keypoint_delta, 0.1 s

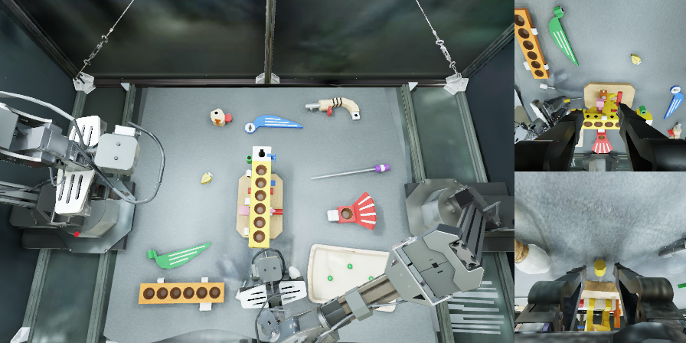R 24 814 13, -9 76 65, -99 2 -16, 30. L -242 514 152, 30 95 -1, 1 1 100, 31. Camera 828, 0 95 32, 100 0 0

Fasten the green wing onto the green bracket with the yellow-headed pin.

R500500500471501496529499505 L500500500500500504500500495
